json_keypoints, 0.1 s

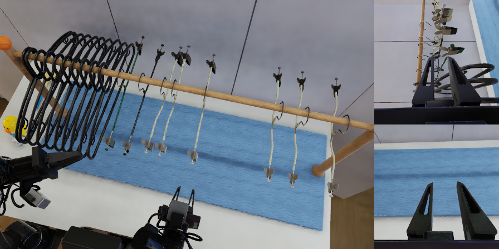R 216 -124 177, 96 0 -27, 0 -100 -1, 34. L 213 150 293, 47 -88 1, 0 0 -100, 21. Camera 51 -167 982, 41 10 -91, 24 -97 0
{"right": {"points": [99.9, -124.1, 208.8, 215.5, -97.1, 176.9, 215.5, -150.6, 176.1]}, "left": {"points": [156.7, 256.2, 292.4, 213.5, 150.3, 272.4, 213.3, 150.5, 313.7]}}

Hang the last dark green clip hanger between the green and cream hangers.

{"right": {"points": [92.9, -136.3, 208.6, 208.6, -109.7, 176.4, 208.5, -163.6, 176.7]}, "left": {"points": [156.8, 256.2, 292.3, 213.5, 150.3, 272.3, 213.3, 150.5, 313.8]}}
